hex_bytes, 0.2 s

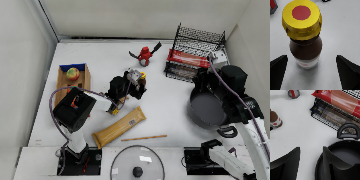R 271 646 425, -25 42 87, 96 0 28, 36. L 31 875 524, 70 29 65, 69 -3 -73, 80. Camera 951, 1 87 49, 100 -1 0

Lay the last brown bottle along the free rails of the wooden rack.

8008008008008008009677F2802844800800800150
